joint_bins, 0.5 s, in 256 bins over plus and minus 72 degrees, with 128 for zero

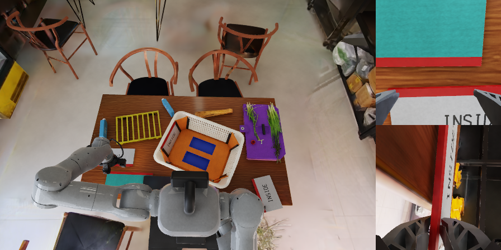R joints 21 91 -92 -113 -38 38 -54, 52 -398 7, 48 -84 -24, 12 -21 97, 13. L joints 92 27 -54 -116 61 -44 -12, 245 426 73, 0 0 -100, 1 100 0, 78. Camera -129 -13 1305, 46 3 -89, 4 -100 -2

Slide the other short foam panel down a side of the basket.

122 127 127 119 127 130 129 3 133 131 125 128 127 131 130 255
